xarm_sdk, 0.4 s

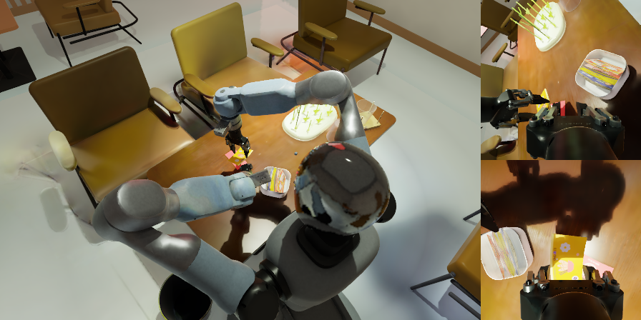R 515 -138 123, -10 -14 -98, 90 41 -15, 57. L 390 -104 173, 47 -57 -67, -77 11 -63, 29. Camera -105 327 1098, 49 -36 -79, -59 -81 1
right.set_servo_cartesian([515.0, -137.9, 122.7, -171.3, 5.0, 115.2])
right.set_gripper_position(471)
left.set_servo_cartesian([390.1, -104.4, 173.2, -136.8, -22.7, -117.8])
left.set_gripper_position(241)

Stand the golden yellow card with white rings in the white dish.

right.set_servo_cartesian([499.4, -142.0, 136.8, -170.2, 4.6, 104.0])
right.set_gripper_position(425)
left.set_servo_cartesian([408.8, -89.7, 177.1, -131.2, -11.8, -127.1])
left.set_gripper_position(248)
